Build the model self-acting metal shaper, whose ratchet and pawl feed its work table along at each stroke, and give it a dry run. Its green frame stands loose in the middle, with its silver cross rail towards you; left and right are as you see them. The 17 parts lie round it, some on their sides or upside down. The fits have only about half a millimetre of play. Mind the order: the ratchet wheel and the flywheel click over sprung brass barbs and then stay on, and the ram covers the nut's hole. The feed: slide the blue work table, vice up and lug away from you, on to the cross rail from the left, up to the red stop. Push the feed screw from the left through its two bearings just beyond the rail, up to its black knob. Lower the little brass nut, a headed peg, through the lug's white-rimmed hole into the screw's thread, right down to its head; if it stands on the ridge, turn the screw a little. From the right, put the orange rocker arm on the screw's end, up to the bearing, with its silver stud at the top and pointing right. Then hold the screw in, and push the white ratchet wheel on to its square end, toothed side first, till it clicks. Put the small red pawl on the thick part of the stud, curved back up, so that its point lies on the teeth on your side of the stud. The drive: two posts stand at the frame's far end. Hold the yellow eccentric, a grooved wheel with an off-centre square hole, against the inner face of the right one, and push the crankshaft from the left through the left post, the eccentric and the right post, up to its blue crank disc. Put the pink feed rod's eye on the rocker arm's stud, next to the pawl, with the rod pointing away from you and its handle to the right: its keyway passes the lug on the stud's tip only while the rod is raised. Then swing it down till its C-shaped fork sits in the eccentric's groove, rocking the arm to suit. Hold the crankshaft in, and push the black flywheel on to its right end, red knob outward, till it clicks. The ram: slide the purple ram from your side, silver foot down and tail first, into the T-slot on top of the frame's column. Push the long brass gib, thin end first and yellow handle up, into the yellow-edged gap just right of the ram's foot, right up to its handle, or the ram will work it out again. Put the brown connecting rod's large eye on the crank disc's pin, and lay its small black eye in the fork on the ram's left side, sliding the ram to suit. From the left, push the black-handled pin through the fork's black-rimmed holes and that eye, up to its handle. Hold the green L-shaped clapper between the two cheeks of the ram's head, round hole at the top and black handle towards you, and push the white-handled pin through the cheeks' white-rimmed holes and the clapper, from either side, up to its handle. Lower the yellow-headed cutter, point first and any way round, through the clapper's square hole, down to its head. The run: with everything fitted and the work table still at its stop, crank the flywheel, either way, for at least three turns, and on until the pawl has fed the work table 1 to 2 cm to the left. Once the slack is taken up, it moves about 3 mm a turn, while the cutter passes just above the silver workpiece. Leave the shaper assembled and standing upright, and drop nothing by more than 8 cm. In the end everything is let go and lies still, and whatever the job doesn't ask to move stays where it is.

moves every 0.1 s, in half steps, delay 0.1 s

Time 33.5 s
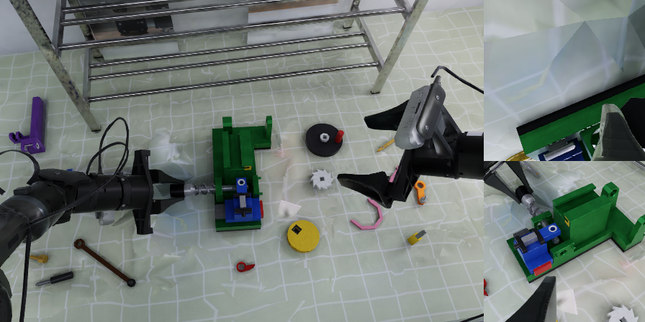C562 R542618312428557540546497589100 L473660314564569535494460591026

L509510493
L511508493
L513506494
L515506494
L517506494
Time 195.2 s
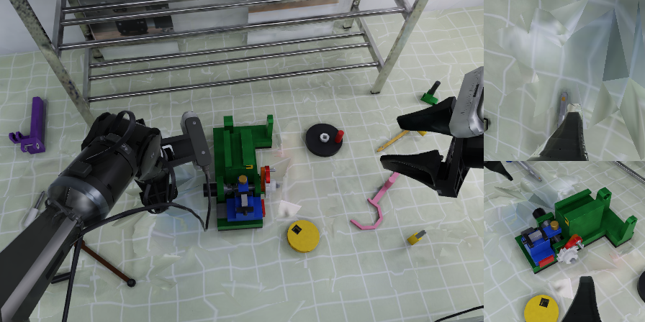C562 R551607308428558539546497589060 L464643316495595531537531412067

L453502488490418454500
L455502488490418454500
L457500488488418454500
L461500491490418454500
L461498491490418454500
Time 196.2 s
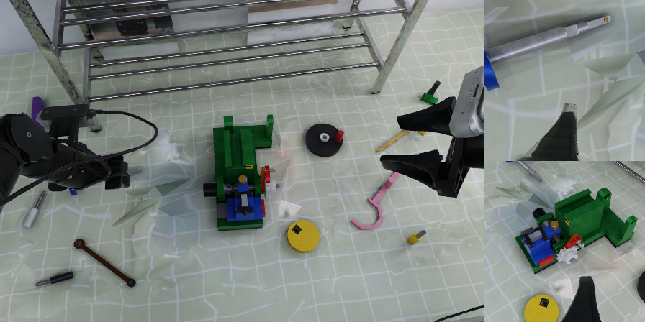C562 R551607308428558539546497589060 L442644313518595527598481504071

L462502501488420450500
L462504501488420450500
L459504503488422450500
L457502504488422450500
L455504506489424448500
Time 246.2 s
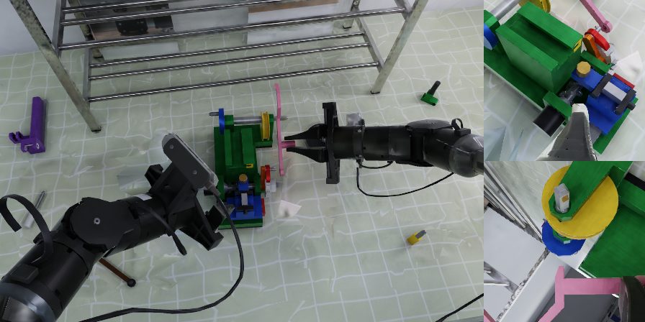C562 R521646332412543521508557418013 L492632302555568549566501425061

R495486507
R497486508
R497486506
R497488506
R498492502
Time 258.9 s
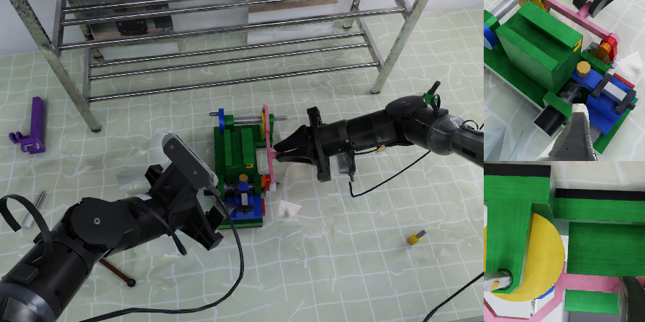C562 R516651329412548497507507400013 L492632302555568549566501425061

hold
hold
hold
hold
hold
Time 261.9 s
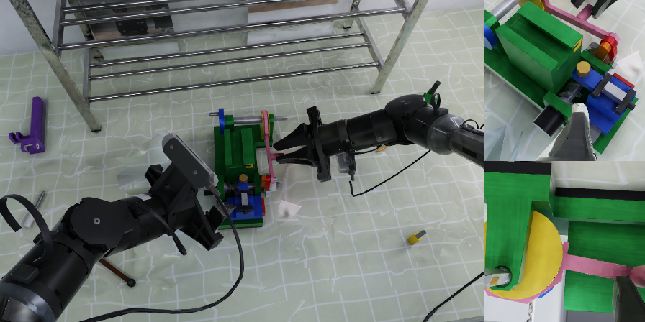C562 R517650329413549497508508401020 L492632302555568549566501425061

R546464502
R550464501
R539482491509492493507
R527498481520482488507
R516516474531470482511
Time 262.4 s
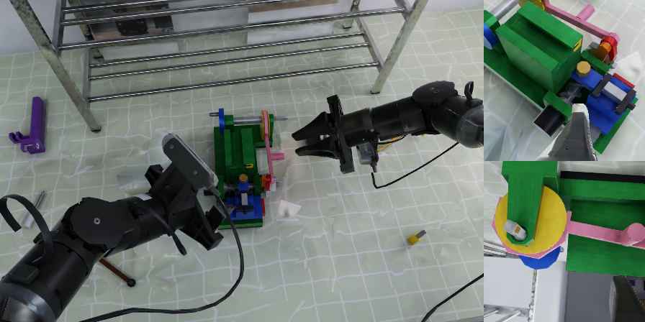C562 R525643329413550497510510401025 L492632302555568549566501425061

R510526467539462479508
R513534465546452476513
R511536461552446473510
R517540464554440471514
R520540468558436469510
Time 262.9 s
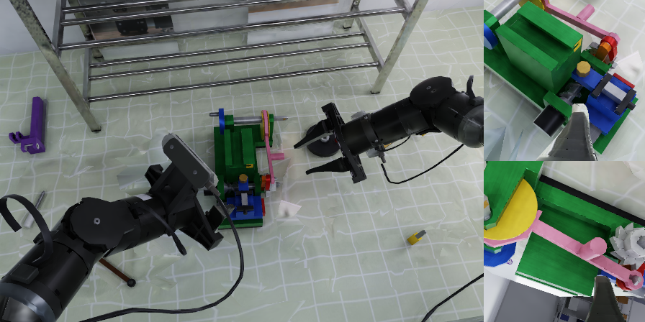C562 R527647323424564489541533415045 L492632302555568549566501425061

R524540473558434471513
R527538477558432471509
R529536482554430473512
R530536486554430473509
R532536490552428473512
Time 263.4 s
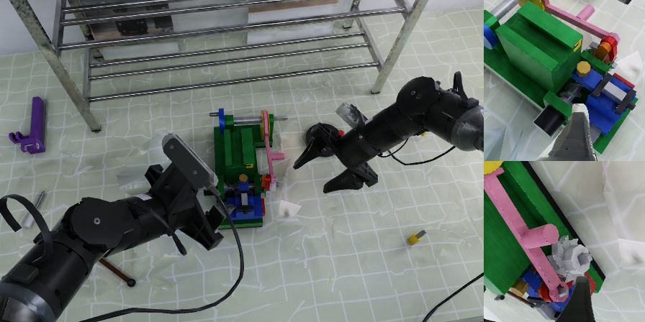C562 R532653317444581485579547460066 L492632302555568549566501425061

R533532494550426472509
R534528500548424472512
R536526503546422472508
R533522508544422473511
R533518512544420473508
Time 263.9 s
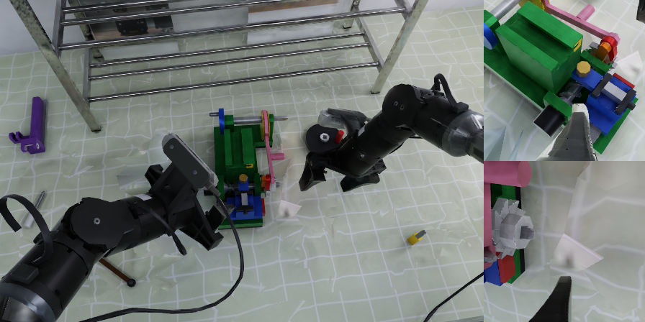C562 R539658315467594489592535520086 L492632302555568549566501425060

R530516516540420473511
R530514518540418471507
R527510522536418470500
R527506526536416470500
R524502529534416470500
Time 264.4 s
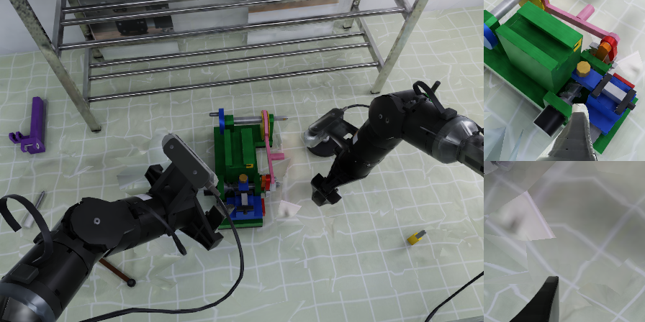C562 R545660317488599501569508572097 L492632302555568549566501425060

R520498531532416470500
R516496532530416468500
R514496532529416465500
R510492534527416465500
R507490535525416463500
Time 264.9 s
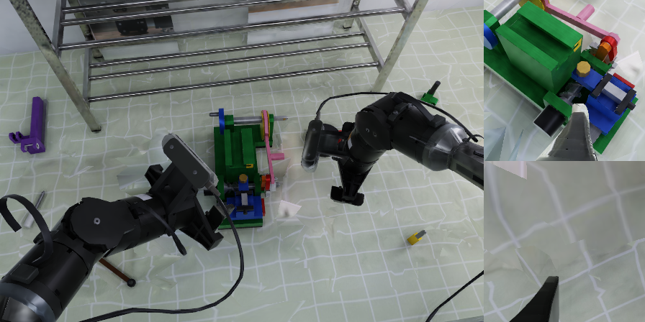C562 R550659323504598518518482597097 L492632302555568549566501425060

R501488536523416463500
R497486538523416461500
R493484539522416458500
R491484539520416458500
R485484538518418456500
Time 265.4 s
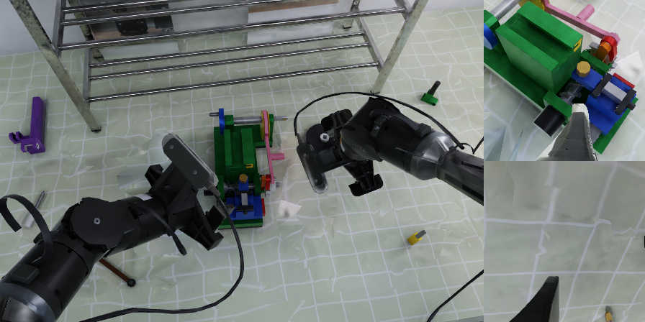C562 R551655330513592536458472586097 L492632301555568549566501425060

R481484538518418454500
R475486537518418452500
R473490539516418452500
R471508541514424451500
R470524543512428451500
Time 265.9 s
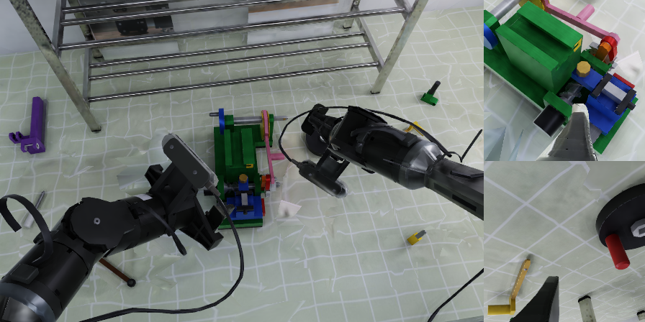C562 R548650339515582555413484547097 L492632301555568549566501425060

R481548536507450465500
R490564531501468478500
R496554518499484490500
R497536508499490496500
R499522504498494498500
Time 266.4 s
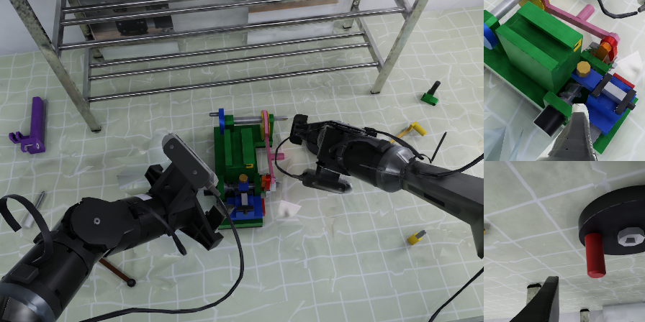C562 R545655345514577563402499522097 L492632301555568549566501425060

R500518502
R500518500
R500518500
R502516500
R502510500
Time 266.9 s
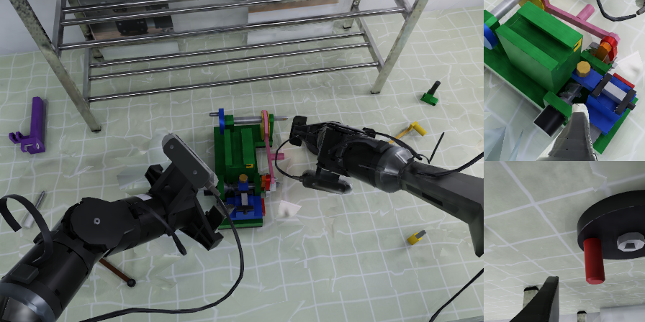C562 R544657345513577563402499521097 L492632301555568549566501425060

R502506500
hold
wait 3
R499514506
R500528512
R500532516
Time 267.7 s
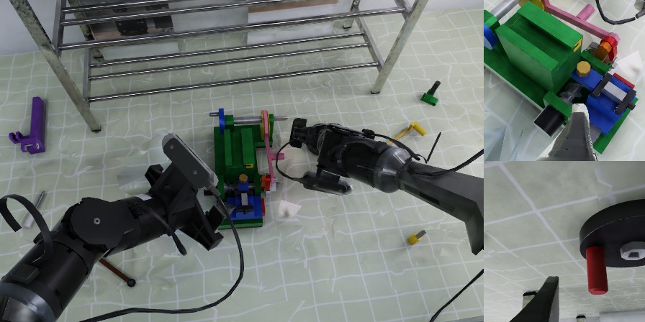C562 R545659345513577562402501520097 L492632301555568549566501425060

R500528516
R498514512
R496508512
R496506514
R496508514
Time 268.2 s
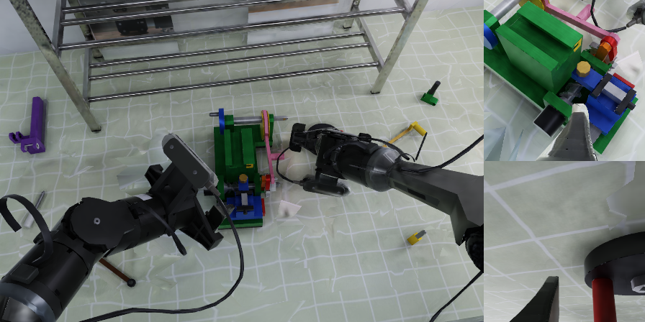C562 R545665347513578561402502519097 L492632301555568549566501425060

R496508516
R496502512
R496500512
R496500512
R494498511
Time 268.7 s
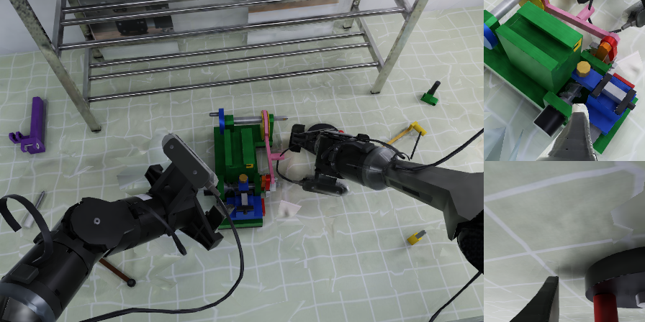C562 R546668348513578561402502519097 L492632301555568549566501425060

R495496509
R495494505
R497494506
R497494506
R497494506
R497496504
R497496504
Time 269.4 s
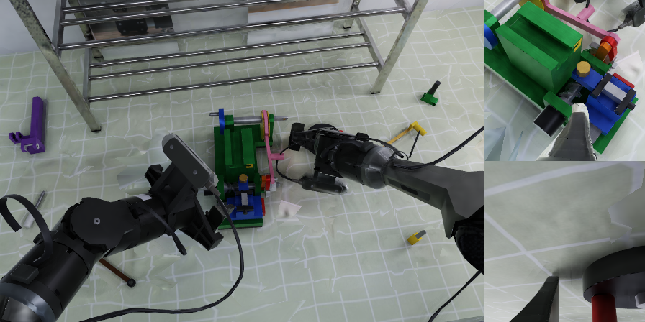C562 R545668349513577562402501519097 L492632301555568549566501425060

R498498502
hold
hold
hold
R500500500500500500460
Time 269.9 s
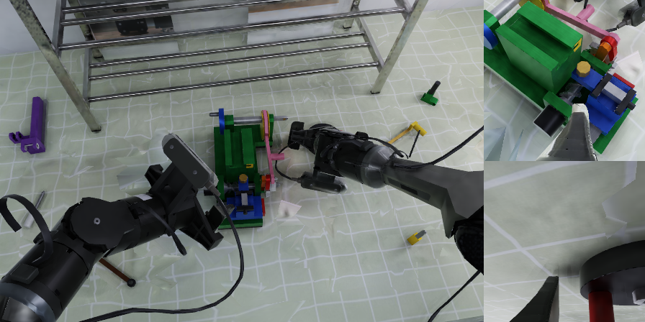C562 R545667350513577562402500520097 L492632301555568549566501425060

R500500500500500500460
R500500500500498500460
R500500500500500500460
R500500500500500500460
R500500500500500500460
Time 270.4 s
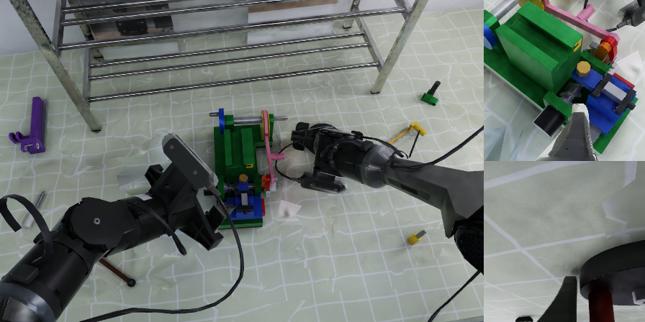C562 R545667350513577562402500520078 L492632301555568549566501425060

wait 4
R500476500 L501500510491492491500
R500450502 L499502520484482484500
R489422521511500524490 L499502538470464468500
R481396540522500547490 L497502552459450456500
R473404551525500568490 L496502562450442449500
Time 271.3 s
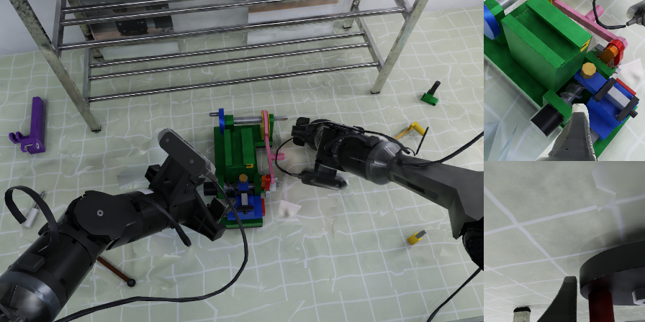C562 R544662351509577564402495519078 L492633305555568549574488434060

R465422550526498578490 L494504564448440447500
R463446538519496583490 L494506564448440447500
R462458527513494584490 L492506561448440447500
R464462515507490586490 L490508561449440445500
R465464507501490587490 L488508563449440445500
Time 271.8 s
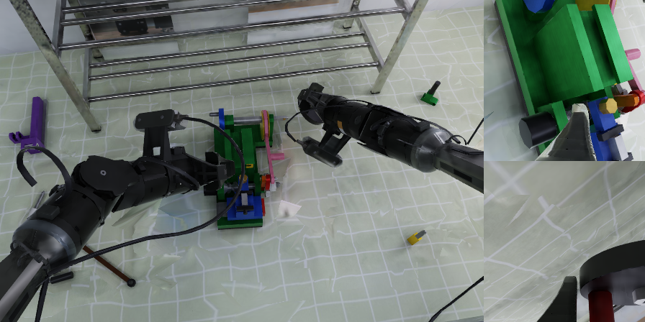C562 R539652361471562573419444515078 L491636316556566550581445481060

R469472494491486588490 L486510563449442445500
R472482482485484585490 L486510563449442443500
R480496471477482584490 L484512560451442443500
R485504464471482581490 L482512562451442443500
R487506460468484576490 L482514562451444443500
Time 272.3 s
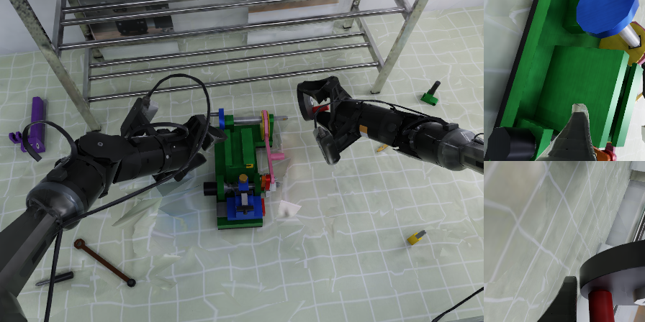C562 R534650359435540565462409517078 L488640328558563551553423535060

R488508456467484570490 L480514562451444443500
R470508464477488551490 L482518560453448445500
R455508474486492532490 L484520560454450448500
R463502487494496517490 L501522555469464460500
R475492493497498510490 L516526548479476473500
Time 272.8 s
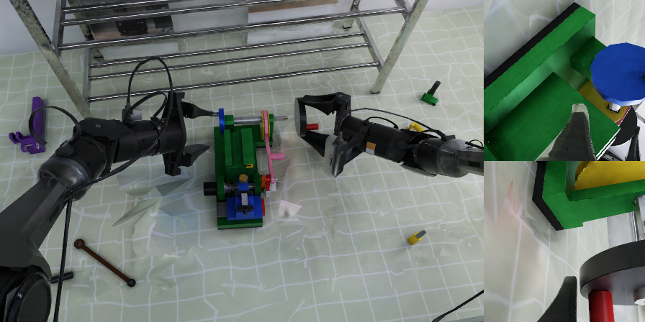C562 R530654353419524554493406532078 L485646340560560554505431572060

R488486496499500508490 L516516530492490485500
R494484501501502508490 L508504519497494494500
R492484501501502506490 L505494511
R492484499501500506490 L501490508
R494488499 L501492506
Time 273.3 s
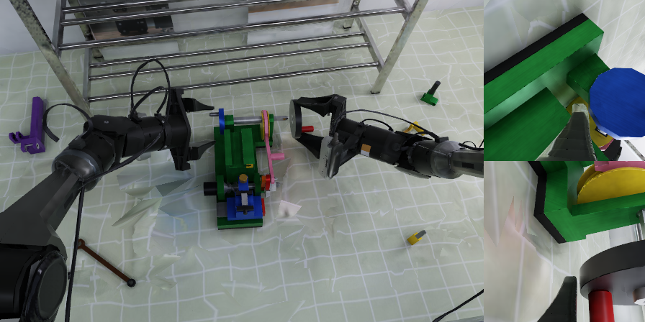C562 R528654352419523554495406534078 L486649344560559554493436577060

R496490499 L501492506
R498494500 L501494506
R498496500 L499496504
R500496500
hold
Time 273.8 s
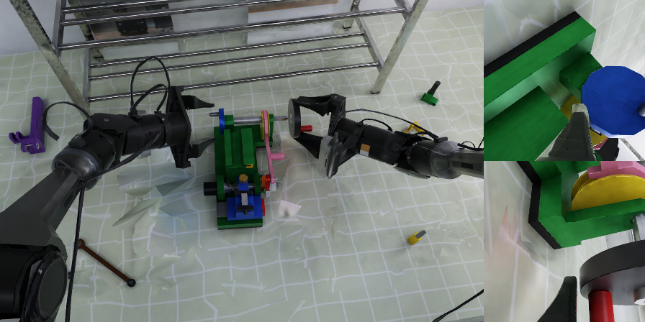C562 R528653352418522553497406534078 L486648345560558555493435576060

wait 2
L507510505
L515516510
L515516510
L515512510
L513508512
L513508512502500498500
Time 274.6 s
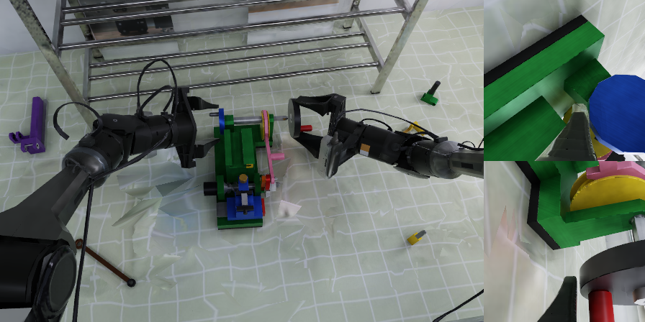C562 R528653352418522554497406533078 L489651346560559555493436576060

L509506507
L507506507
L509504507
L509504509
L511504509
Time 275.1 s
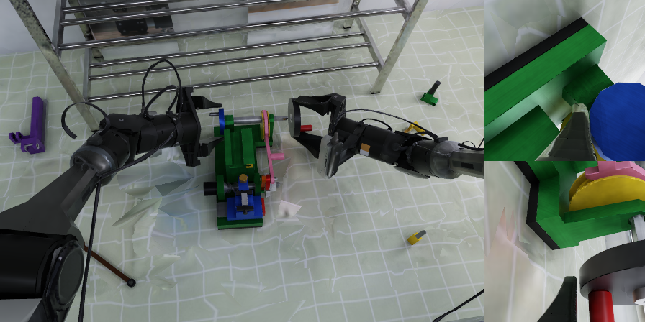C562 R528653352418522554497406533078 L490653348560558555492436576060

L507502505
L504500503
hold
hold
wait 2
L502500500500500500460
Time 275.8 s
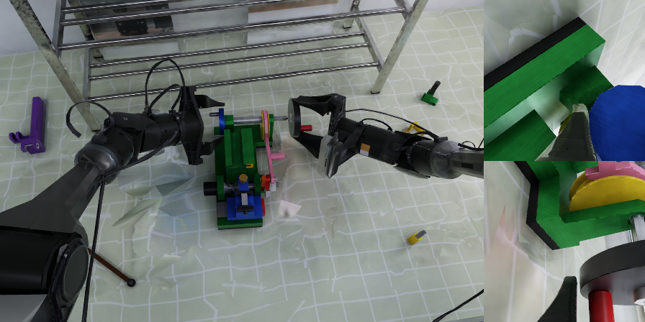C562 R528653352418522554497406533078 L491653349560558555493435576060

L502500500500500500460
L500498500502500500460
L500498500502500500460
L500500500502500500460
hold
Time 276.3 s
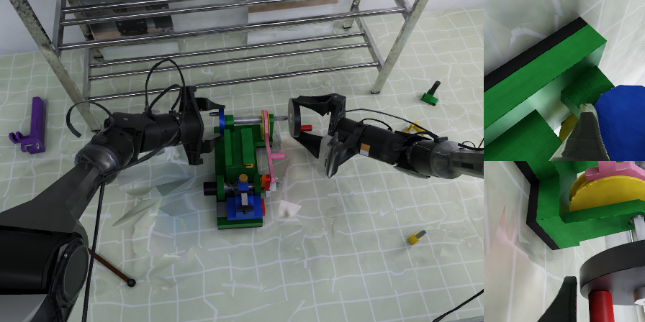C562 R528653352418522554497406533078 L491653349560558555493435576052

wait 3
L504500499
L504500501
L504500499
L504500499
L504500499
L506500499
L504500499
L504500499
L504500499
L506500499
R498498498 L506500499
R498496498502500500490 L504500499
R498498498 L504500499
L504500499
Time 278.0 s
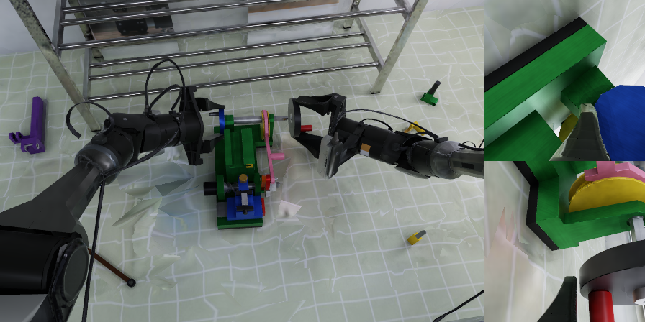C562 R528653352418522553497406533078 L491653349560557555493435576052

R496500499 L504500499
R494498501 L504500499
R494498501 L504500499
R494500501 L506500499
R496500501 L504500499
L504500499
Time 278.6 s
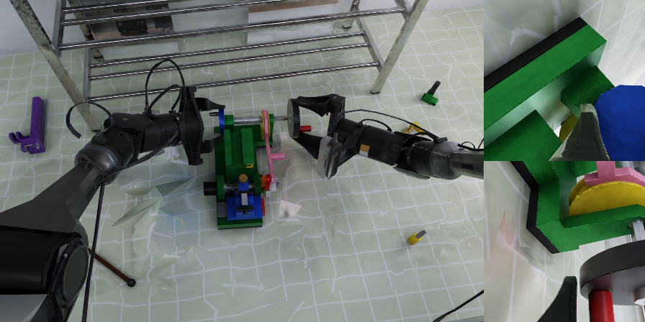C562 R527653352418521553497406533078 L491653349560557555493435576052

L504500499
L504500499
L506500499
L506500499
L504500499
L504500499
L504500499
R498502500 L506500499
R496502499 L504500499
R496504501 L504500499
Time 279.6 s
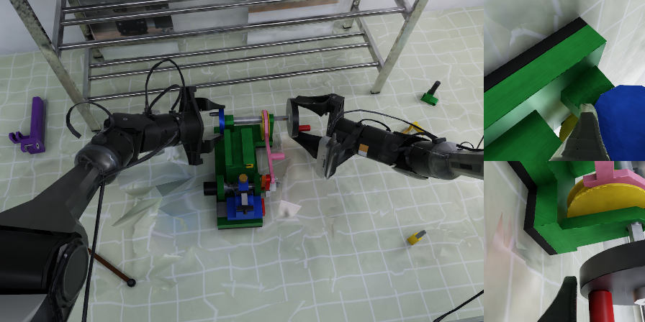C562 R526652352418521554497405532078 L491653349560557555493435576052

R496504501 L506500499
R497504504 L506500499
R497504504 L504500499
R496506503 L504500499
R494506503 L504500499
R492506501 L504500499
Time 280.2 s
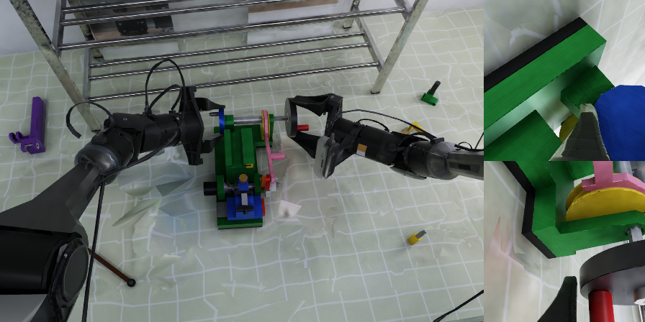C562 R526652352418521554497405532078 L491653349560557555493435576052

R492504501 L504500499
R492504501 L506500499
R492504501 L506500499
R490502501 L504500499
R490502501 L504500499
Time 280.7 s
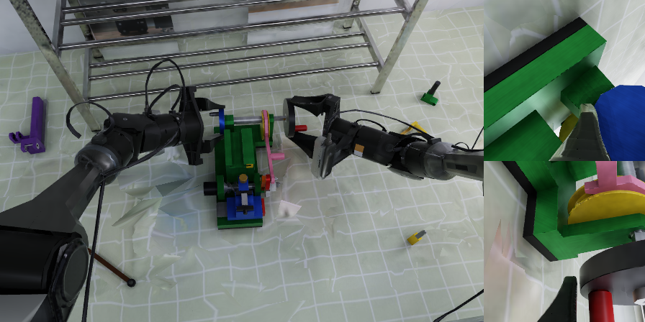C562 R525653352419521554497406533078 L491653349560557555493435576052

R494502501 L504500499
R496502501 L504500499
R496502501 L506500499
R496502501 L504500499
L504500499
L504500499
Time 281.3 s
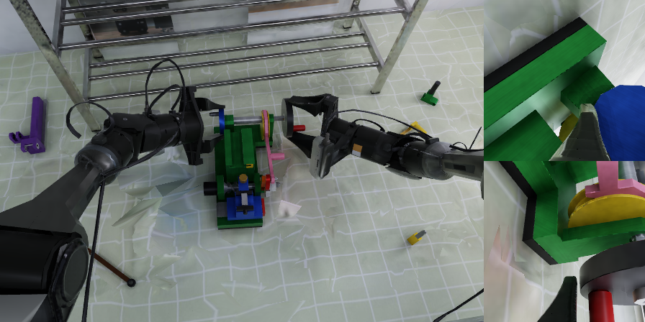C562 R524653352418521554497405532078 L491653349560557555493435576052

L504500499
L504500499
L506500499
R502502500500500500509 L506500499500502500509
R502502498 L504500499
R500500500 L504500499
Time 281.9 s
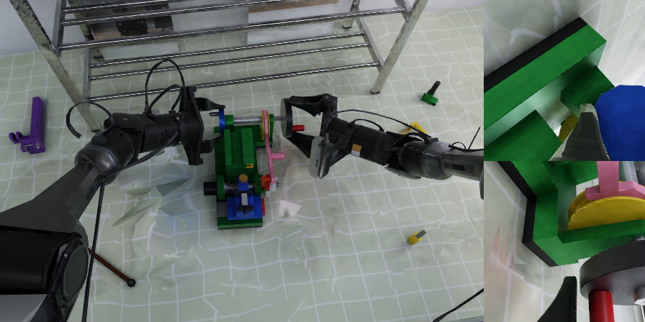C562 R524653352418521554497405532078 L491653349560557555493435576052

R498500500 L504500501
R496498499
R494498499
R492500497
R492500497
R492502499
R490502499
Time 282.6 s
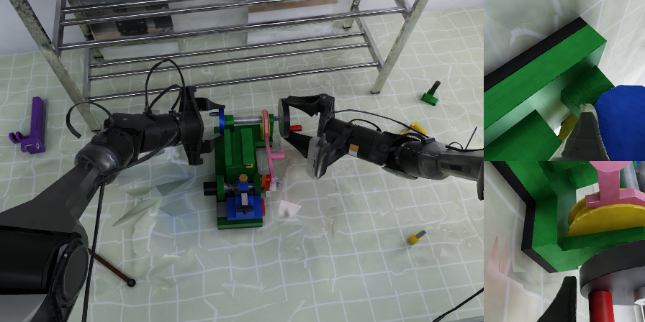C562 R522653352418521554497405532078 L491653349560557555492435576052

R490502499
R490500501
R492498501 L504500501
R494498499 L506500499
R496500497 L506500499
